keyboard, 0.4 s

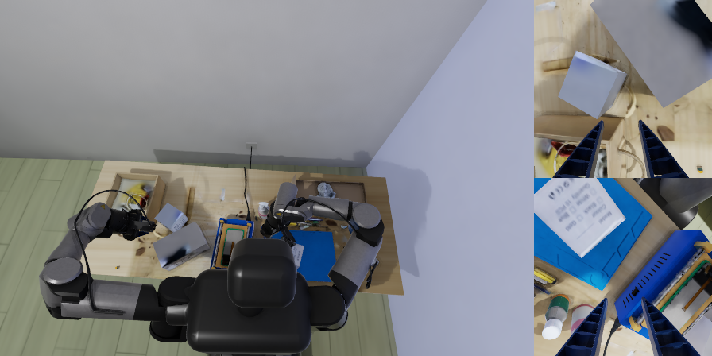R 29 1113 294, -15 98 -16, -79 -21 -57, 40. L -499 1119 321, 32 93 16, -8 19 -98, 40. Camera 1299, 1 89 45, 100 -2 0

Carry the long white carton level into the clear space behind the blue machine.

R> a88 r7 w28 k8 e26 j4 x40 L> d13 f9 s84 q26 l2 x40
